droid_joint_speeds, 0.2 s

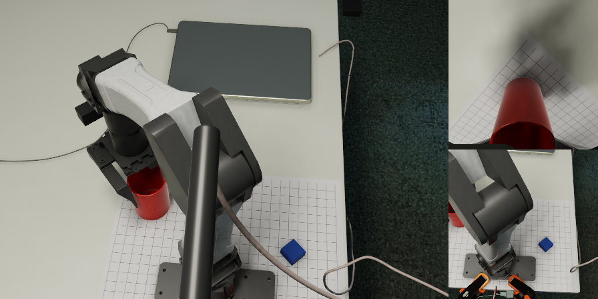R joints 42 85 59 -69 0 0, 134 119 86, -5 -5 -100, 66 -75 0, 74. Camera -320 -43 926, 55 5 -84, 9 -100 0

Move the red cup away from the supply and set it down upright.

[0.01, 0.04, -0.03, 0.09, 0.02, 0.01, 0.00]
